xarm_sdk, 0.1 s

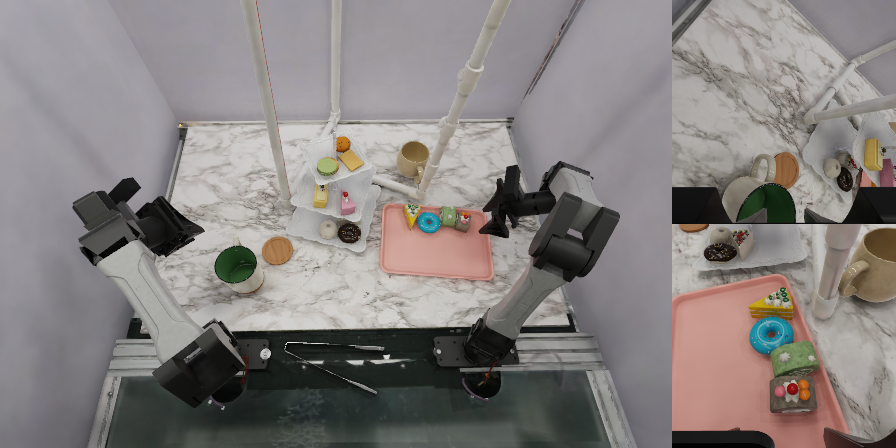R 332 -377 75, 24 73 -63, 93 -35 -5, 72. L 210 344 243, 68 -23 -69, 31 -77 56, 32. Camera -167 42 961, 49 -1 -87, -1 -100 0
right.set_servo_cartesian([331.6, -377.3, 74.8, -175.2, -50.4, 65.6])
right.set_gripper_position(832)
left.set_servo_cartesian([210.3, 344.0, 242.6, 141.2, -27.1, 42.0])
left.set_gripper_position(368)

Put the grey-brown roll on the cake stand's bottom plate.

right.set_servo_cartesian([344.0, -382.6, 79.9, -183.5, -51.9, 74.0])
right.set_gripper_position(828)
left.set_servo_cartesian([210.5, 344.0, 242.7, 141.2, -27.2, 41.9])
left.set_gripper_position(371)
